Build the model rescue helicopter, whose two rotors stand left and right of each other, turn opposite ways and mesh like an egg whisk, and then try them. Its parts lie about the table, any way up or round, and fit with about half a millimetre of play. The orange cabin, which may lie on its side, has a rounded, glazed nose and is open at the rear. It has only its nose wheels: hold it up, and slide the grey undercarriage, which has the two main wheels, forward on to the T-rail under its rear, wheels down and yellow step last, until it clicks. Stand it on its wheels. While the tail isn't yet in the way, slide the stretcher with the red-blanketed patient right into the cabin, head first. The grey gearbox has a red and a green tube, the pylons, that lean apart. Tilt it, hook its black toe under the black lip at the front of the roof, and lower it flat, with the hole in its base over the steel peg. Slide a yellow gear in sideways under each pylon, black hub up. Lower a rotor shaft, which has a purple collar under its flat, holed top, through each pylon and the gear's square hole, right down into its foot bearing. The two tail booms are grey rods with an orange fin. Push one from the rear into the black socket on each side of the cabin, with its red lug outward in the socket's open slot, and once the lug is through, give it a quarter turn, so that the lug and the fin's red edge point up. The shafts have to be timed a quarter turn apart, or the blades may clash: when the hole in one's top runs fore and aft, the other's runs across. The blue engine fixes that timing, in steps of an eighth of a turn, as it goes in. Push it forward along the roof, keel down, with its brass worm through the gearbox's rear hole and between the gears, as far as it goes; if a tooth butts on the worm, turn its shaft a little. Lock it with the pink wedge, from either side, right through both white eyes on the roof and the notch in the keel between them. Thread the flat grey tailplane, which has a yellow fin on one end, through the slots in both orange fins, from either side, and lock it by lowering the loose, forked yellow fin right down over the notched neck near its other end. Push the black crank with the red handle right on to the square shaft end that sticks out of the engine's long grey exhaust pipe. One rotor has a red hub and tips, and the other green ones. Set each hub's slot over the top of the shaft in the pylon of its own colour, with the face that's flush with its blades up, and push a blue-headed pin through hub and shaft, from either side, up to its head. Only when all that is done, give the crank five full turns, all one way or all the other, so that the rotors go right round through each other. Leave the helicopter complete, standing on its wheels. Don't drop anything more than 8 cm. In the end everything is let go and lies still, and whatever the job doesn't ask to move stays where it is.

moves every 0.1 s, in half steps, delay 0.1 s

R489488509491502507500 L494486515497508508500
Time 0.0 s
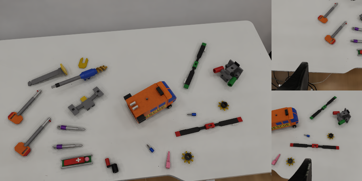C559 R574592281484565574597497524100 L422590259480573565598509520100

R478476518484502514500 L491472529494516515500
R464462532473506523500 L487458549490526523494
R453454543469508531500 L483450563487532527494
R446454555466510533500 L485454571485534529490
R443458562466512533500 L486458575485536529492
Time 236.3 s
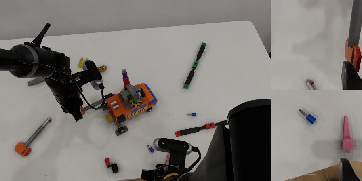C559 R522672287506589544598504479027 L460658328498600505550505414016

L502492496
L502494498
hold
hold
hold
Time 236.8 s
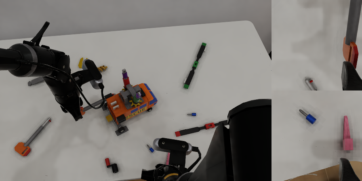C559 R522672287506589544598504479027 L460657328498600504550504414016

hold
L492480499500498498500
L482460498500496498500
L454476495500484498505
L431502491498476500505
L427520490498474500500
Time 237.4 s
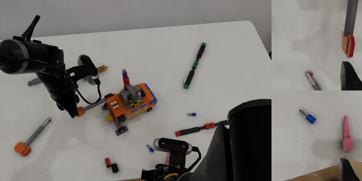C559 R522672287506589544598504479027 L453654326498600502557503418020

L427530488498472500500
L429536491502470498500
L433538491502470498500
L431544485502470500508
L432548479500470500508
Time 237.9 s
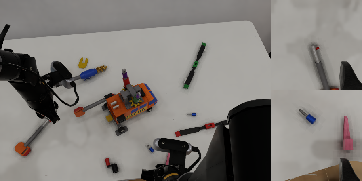C559 R522672287506589544598504479027 L440658324499600502570502428024

L438548477500472500500
L457536485500480500500
L463530486500484500500
L467528487502484500500
L469528485500486500500
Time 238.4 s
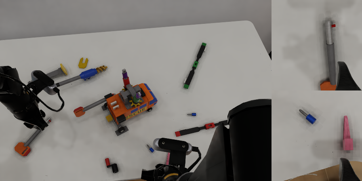C559 R522672287506589544598504479027 L430664320499600501579502439027

L471526485500486500500
L475524489500488502500
L479522490500490502500
L481520490500492500500
L481520490500494500500
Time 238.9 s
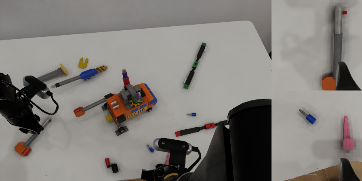C559 R522672287506589544598504479027 L427667318498600500583501445027

L479520490502494502500
L483518492502494502500
L488516495
L490512497
L492512497
